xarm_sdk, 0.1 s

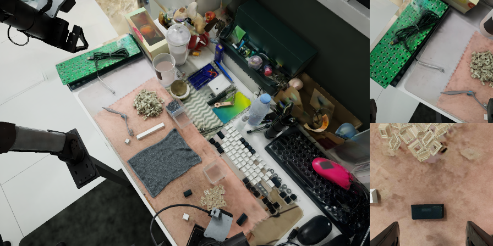R 245 -225 56, 21 18 -96, 56 -83 -4, 58. L 199 416 301, 36 25 -90, 55 -83 -1, 98. Camera 225 -132 785, 20 31 -93, 84 -55 0
right.set_servo_cartesian([244.8, -225.2, 55.9, -177.9, -15.8, 33.2])
right.set_gripper_position(506)
left.set_servo_cartesian([198.9, 416.4, 301.2, -179.3, -25.8, 33.3])
left.set_gripper_position(850)

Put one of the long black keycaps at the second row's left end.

right.set_servo_cartesian([244.7, -220.5, 55.8, -177.3, -16.7, 34.4])
right.set_gripper_position(507)
left.set_servo_cartesian([199.9, 416.4, 308.4, -179.4, -27.0, 33.0])
